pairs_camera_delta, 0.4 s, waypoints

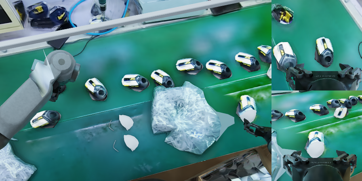R 489 118 982, 7 -35 94, 99 10 -4, 102. L -333 -14 1027, -34 19 92, 22 -93 28, 102. Camera 1018, 0 -41 -91

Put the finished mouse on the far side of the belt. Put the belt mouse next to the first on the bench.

R: position x=+0 y=+1 z=+0 rotation rx=-0.1 ry=+0.0 rz=+0.1 | L: position x=-5 y=-21 z=+21 rotation rx=-0.3 ry=-1.5 rz=-4.4
